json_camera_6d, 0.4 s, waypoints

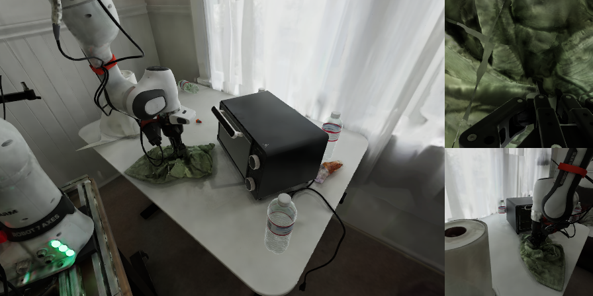R -171 31 838, 6 78 62, -53 -50 69, 10. Camera 566, -6 -78 -62
{"arm": {"position": [-0.171, 0.031, 0.838], "rotation": [-0.848, 0.365, -0.384, -0.527, -0.502, 0.686], "gripper": 0.010}}

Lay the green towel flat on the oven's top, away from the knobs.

{"arm": {"position": [-0.148, -0.064, 0.783], "rotation": [-0.820, 0.409, -0.400, -0.563, -0.449, 0.694], "gripper": 0.000}}
